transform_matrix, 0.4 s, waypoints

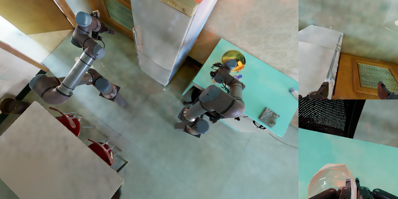R 511 -449 77, 0 -1 -100, 2 100 0, 10. L 370 516 430, 48 0 -88, -1 100 0, 88. Camera -171 -55 1366, 18 8 -98, 39 -92 0
right matrix: -1.000 0.016 0.003 0.511 0.016 1.000 -0.005 -0.449 -0.004 -0.005 -1.000 0.077; gripper: 0.010
left matrix: -0.879 -0.010 0.477 0.370 -0.011 1.000 0.002 0.516 -0.477 -0.003 -0.879 0.430; gripper: 0.088

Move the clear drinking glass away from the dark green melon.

right matrix: -1.000 0.014 -0.005 0.481 0.014 1.000 -0.004 -0.472 0.005 -0.004 -1.000 0.071; gripper: 0.000
